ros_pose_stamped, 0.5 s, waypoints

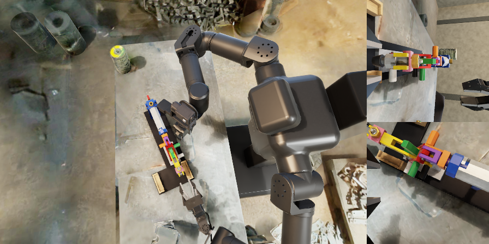R 324 -47 233, -3 17 -98, -74 -67 -10, 38. L 347 161 106, 28 -94 -19, -96 -29 0, 37. Camera 364 209 1220, -4 -31 -95, -99 12 0
right_pose: {position: {x: 0.3239, y: -0.0474, z: 0.2333}, orientation: {x: -0.912, y: 0.400, z: 0.047, w: 0.074}}
right_gripper: {position: 0.0381}
left_pose: {position: {x: 0.3465, y: 0.1605, z: 0.1061}, orientation: {x: 0.620, y: -0.461, z: 0.511, w: 0.378}}
left_gripper: {position: 0.0366}

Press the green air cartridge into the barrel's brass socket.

right_pose: {position: {x: 0.2776, y: -0.1472, z: 0.2369}, orientation: {x: -0.987, y: 0.139, z: -0.001, w: 0.080}}
right_gripper: {position: 0.0384}
left_pose: {position: {x: 0.3465, y: 0.1606, z: 0.1060}, orientation: {x: 0.621, y: -0.460, z: 0.510, w: 0.378}}
left_gripper: {position: 0.0377}
